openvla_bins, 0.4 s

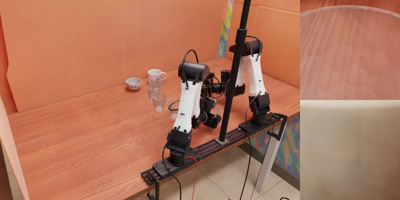R 271 -69 1480, -94 -1 33, 30 -48 83, 91. L 310 79 1290, 66 -2 75, 71 37 -61, 91. Camera 782, 0 -85 -52

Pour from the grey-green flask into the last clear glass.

163 126 111 123 131 121 255 109 126 102 124 126 133 255
